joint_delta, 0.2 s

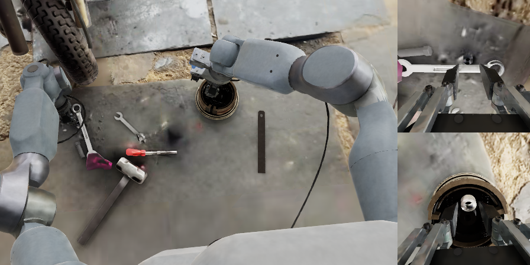R joints 9 87 -103 43 79 -34 -20, 557 -29 70, 9 10 -99, 90 -43 4, 34. L joints 25 -59 5 -37 -138 -10 -66, 511 433 47, -1 5 -100, 96 26 0, 31. Camera 110 57 1192, 26 -3 -96, -10 -99 0

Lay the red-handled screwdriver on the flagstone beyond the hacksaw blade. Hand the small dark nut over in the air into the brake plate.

R519487505534506489512502 L497494501517501505508499
